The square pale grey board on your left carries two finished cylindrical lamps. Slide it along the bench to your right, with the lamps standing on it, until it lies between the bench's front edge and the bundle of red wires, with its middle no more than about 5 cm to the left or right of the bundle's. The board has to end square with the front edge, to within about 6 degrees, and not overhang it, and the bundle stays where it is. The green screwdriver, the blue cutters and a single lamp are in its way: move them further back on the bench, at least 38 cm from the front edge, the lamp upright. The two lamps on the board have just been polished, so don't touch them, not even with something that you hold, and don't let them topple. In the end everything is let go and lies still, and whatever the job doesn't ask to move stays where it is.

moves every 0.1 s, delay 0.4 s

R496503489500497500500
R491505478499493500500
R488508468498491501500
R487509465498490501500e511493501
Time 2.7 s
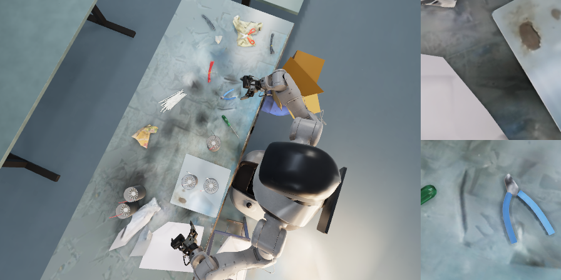C581 R540801378417556500501501600121e638786317 L455797174443559557572503569120e565782147

R487509465498490501500e513491504
R489511466499489501500
R488510465499489502500
R487510465498490502500e506495503
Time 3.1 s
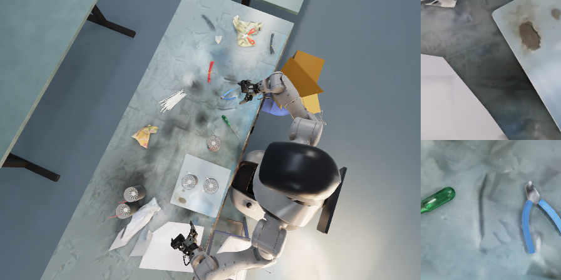C581 R536803369417555492492503600121e638786316 L455797174443559557572503569120e565782147

R486508465498490503500e507493506
R489510464498490502500
R488510465498490503500
R487509465498491504500e500498504
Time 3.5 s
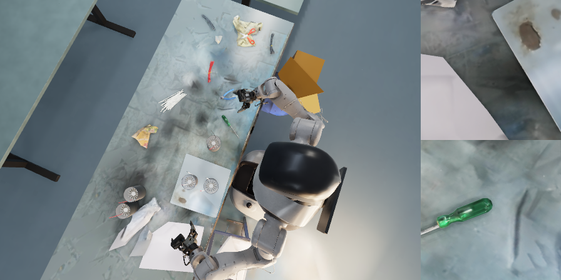C581 R531807356417552479478504597121e641785316 L455797174443559557572503569120e565782147

R486508465498491505500e501496507
R489511465498490503500
R488510465498491504500
R486508466498491506500
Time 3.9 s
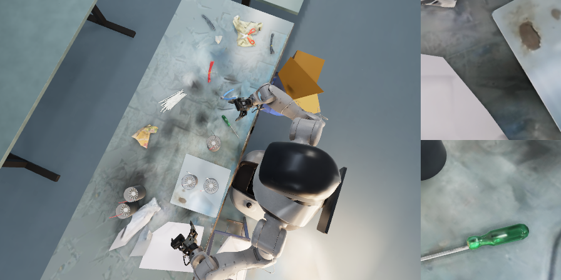C581 R527810343419549468466505594121e641784317 L455797174443559557572503569120e565782147

R486507465497491506500e495501506
R486507467497492506500e496498510
R490509471499493504500
R492507476499494504500
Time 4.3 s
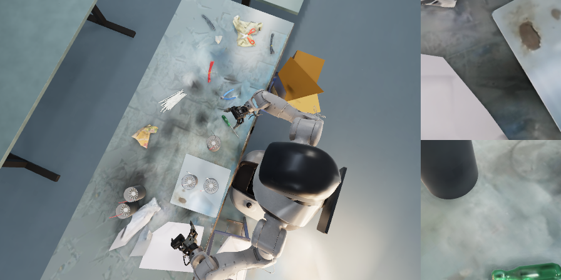C581 R521813328421542455452504588121e639785317 L455797174443559557572503569120e565782147

R492504480498496504500e496499508
R494503485498497502500e499495515
R497505488500496501500
R497503491500497502500
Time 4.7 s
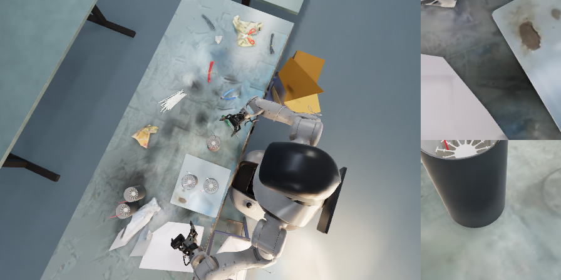C581 R516816316423535446443502582121e637786318 L455797174443559557572503569120e565782147

R497502492e500493515
R497502492499499501500e501490521
R500504493500497501500
R499503494
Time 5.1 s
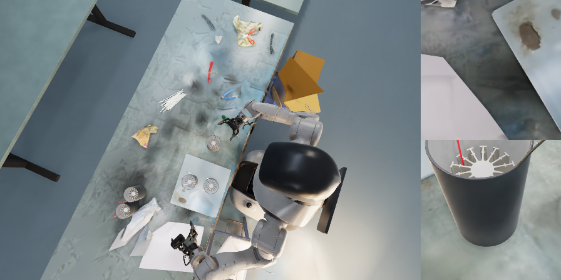C581 R513817310425531442439501579121e636785321 L455797174443559557572503569120e565782147

R497502494500499501500e498492516
R497501494e498489521
R501502497
hold
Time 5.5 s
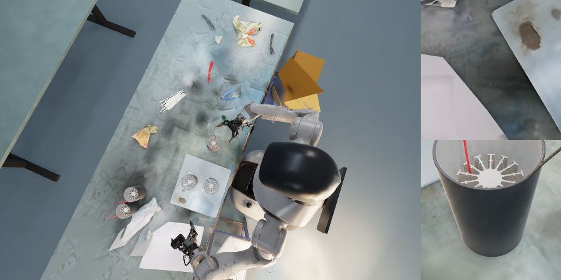C581 R512818307425528440438500578121e635783326 L455797174443559557572503569120e565782147

hold
hold
hold
R493512494
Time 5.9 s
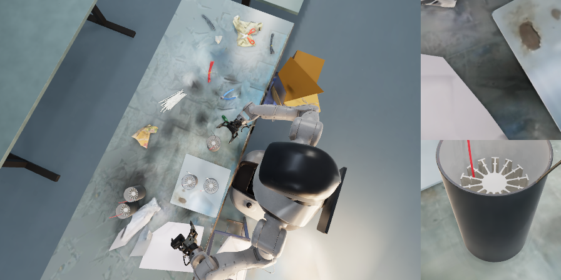C581 R512819306425528440437500578121e635781330 L455797174443559557572503569120e565782147

R486524489
R489519491e485504506
R487512490e485501510
R486512489
R486512488
R489508491
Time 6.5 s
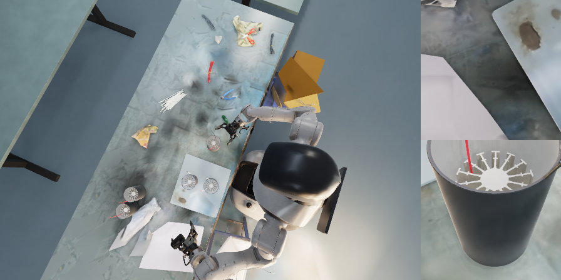C581 R509824303425528440437500578121e632783329 L455797174443559557572503569120e565782147

R490505492e489502504
R491502493e490500506
R493501494
R494501496
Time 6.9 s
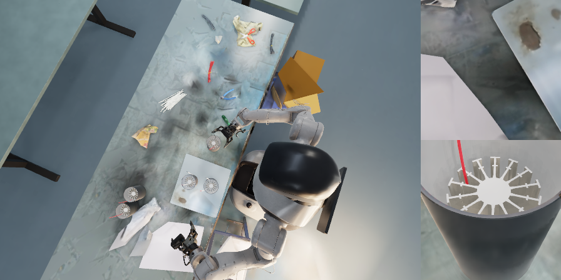C581 R504828299425528440437500578121e626785331 L455797174443559557572503569120e565782147

R494501495
R494502495
R495502495e493500503
R495502496e493499504
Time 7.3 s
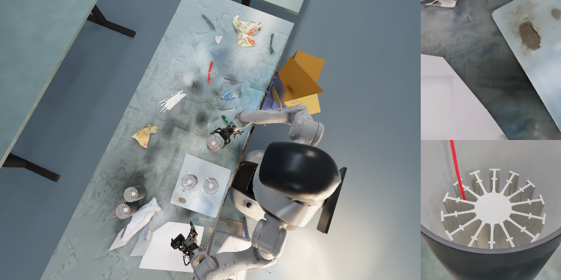C581 R501829297425528440437500578121e623785332 L455797174443559557572503569120e565782147

R497501498
R499500499500499500460
R500500500500499500460
R500500500500500500469
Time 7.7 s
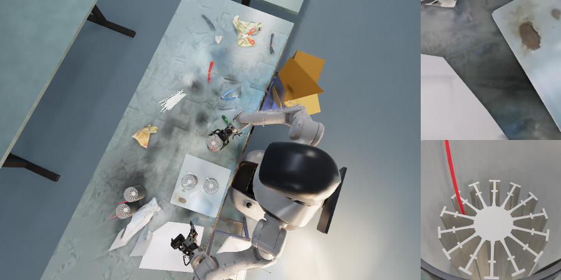C581 R498830295425528440437500578121e621786331 L455797174443559557572503569120e565782147

R501502499500500500478
R501502499500500500478
R501502499500500500478
R501502499
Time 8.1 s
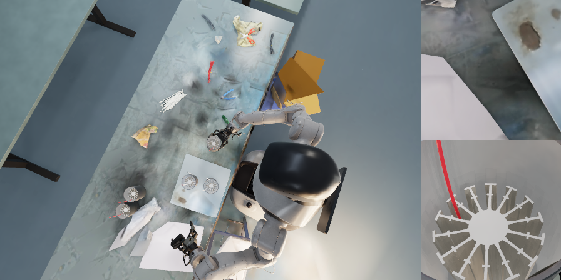C581 R498829295425527439437500577100e620786332 L455797174443559557572503569120e565782147

R501502499
R501502499
R501502499
hold
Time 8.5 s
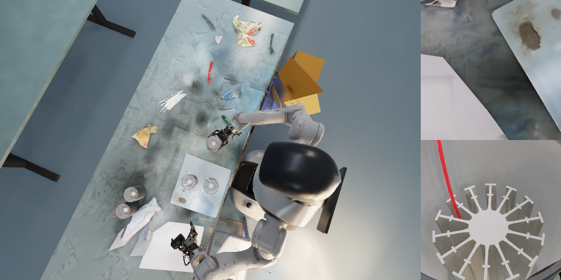C581 R498829295425527439437500577100e620786332 L455797174443559557572503569120e565782147

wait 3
R495489501500502499490
R489476502500505499490
R475475505500506501490
R465479507499506503490
R461486508499506502490
R461487507499505502490
R459488507499505502490
R460488507499506503490
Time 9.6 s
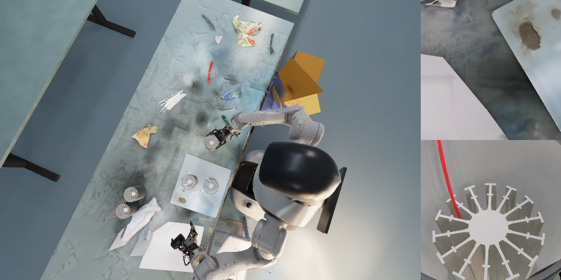C581 R492826296422530445442500581100e619787331 L455797174443559557572503569120e565782147

R460488507499505503490
R460489507499504502490
R459489508499504503490
R459488507499502503490
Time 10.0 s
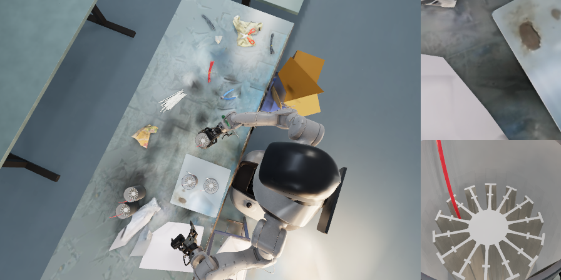C581 R478824300418530451449500586100e608790328 L455797174443559557572503569120e565782147

R460489507
R460487508e460493493
R459487508e459491493
R458487507498501503490
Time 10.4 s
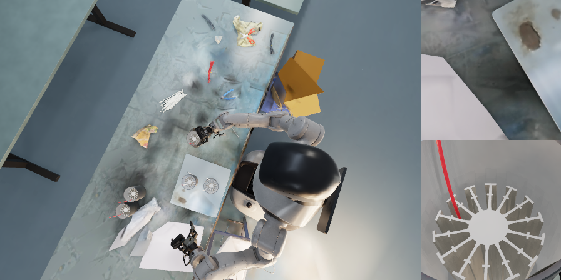C581 R464824303415530456454500589100e596791325 L455797174443559557572503569120e565782147

R461487507
R475488504
R480493503
R481499502
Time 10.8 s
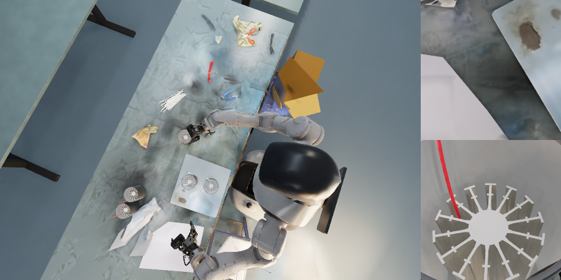C581 R450824306415530456454500589100e581788323 L455797174443559557572503569120e565782147

R481500502
R485496501
R490496501
R493497500
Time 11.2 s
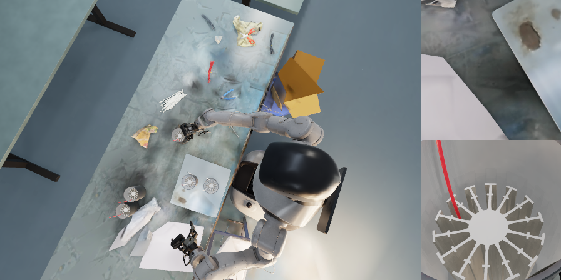C581 R441825308415529456454500589100e570784322 L455797174443559557572503569120e565782147

R495498500
R495497499
R495497499
R495499500
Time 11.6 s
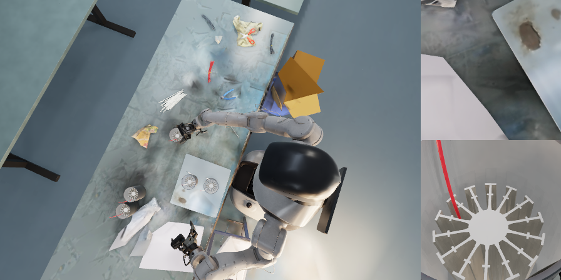C581 R438828308415529456454500589100e564780321 L455797174443559557572503569120e565782147

R496501500
R498502501
R499502501
R500502502
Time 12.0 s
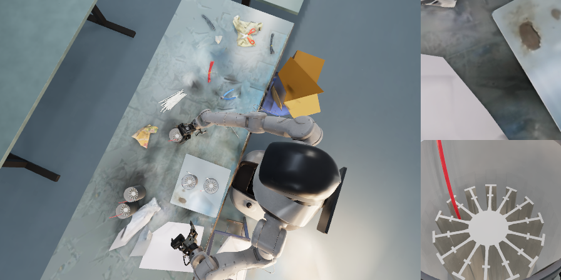C581 R437829308415528456454500589100e562779320 L455797174443559557572503569120e565782147

R501502502
R501502502
R501502502
R501502502
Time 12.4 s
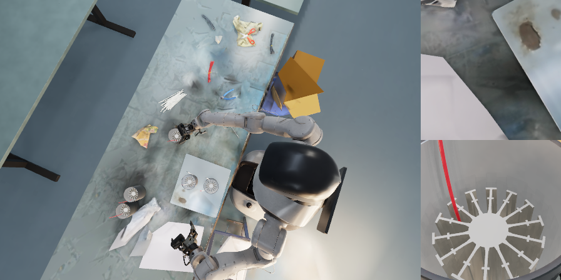C581 R436829308414526455454500589100e560777319 L455797174443559557572503569120e565782147

R501502502
R501502502
R501502502
R500502502501500499521
R500502502501500499521
R500500501500500500517
R498496498
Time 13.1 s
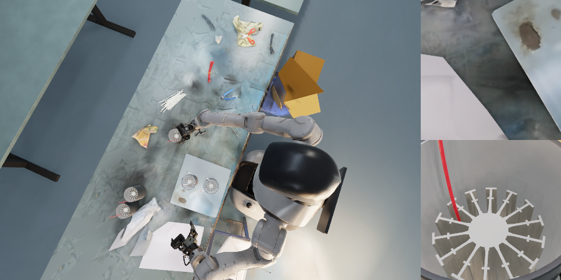C581 R436829308414526456454500589100e560777319 L455797174443559557572503569120e565782147

R498496498
R498495498
R498494497
R498494497
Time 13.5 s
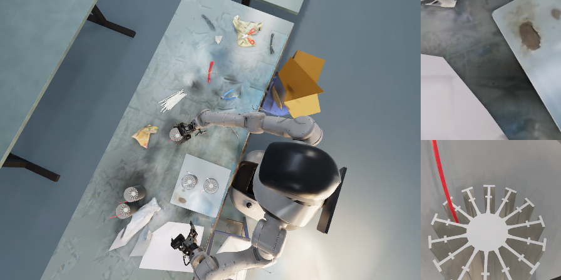C581 R436830309415529456454500589119e560777320 L455797174443559557572503569120e565782147

R498496498
R498496499
R498495499
R497494498
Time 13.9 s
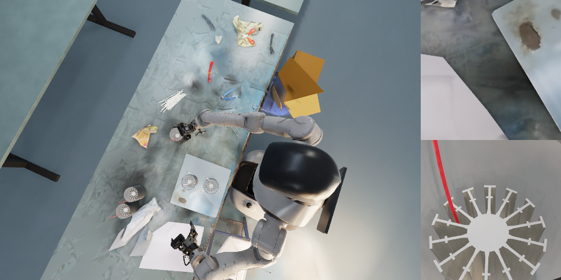C581 R436830309415528456454500589119e560777320 L455797174443559557572503569120e565782147

R497494498
R498495498
R497494498
R497494498
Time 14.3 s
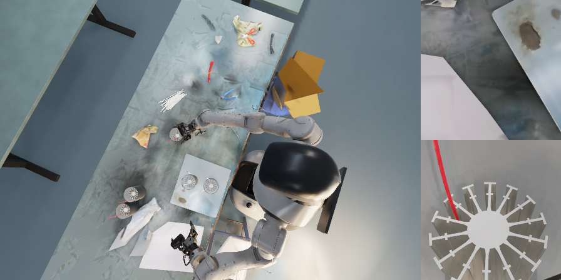C581 R436831309415529456454500589119e560777320 L455797174443559557572503569120e565782147

R498494498
R498494498
R498495498
R498496499
R498496499
R498495498
R497494497
R497494497
